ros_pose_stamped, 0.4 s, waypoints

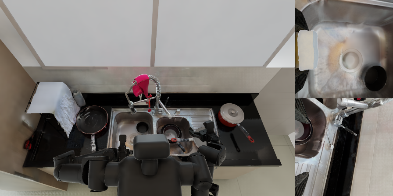R 379 -345 418, 79 20 -57, 26 -96 3, 95. L 267 166 175, 36 0 -93, -1 -100 0, 65. Camera -161 25 1569, 56 -2 -83, -2 -100 2
right_pose: {position: {x: 0.3787, y: -0.3448, z: 0.4184}, orientation: {x: -0.879, y: -0.124, z: -0.459, w: 0.047}}
right_gripper: {position: 0.0946}
left_pose: {position: {x: 0.2666, y: 0.1662, z: 0.1749}, orientation: {x: 0.983, y: -0.003, z: 0.182, w: 0.002}}
left_gripper: {position: 0.0651}

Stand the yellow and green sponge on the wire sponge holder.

left_pose: {position: {x: 0.2669, y: 0.1669, z: 0.1629}, orientation: {x: 0.994, y: -0.002, z: 0.108, w: 0.003}}
left_gripper: {position: 0.0612}
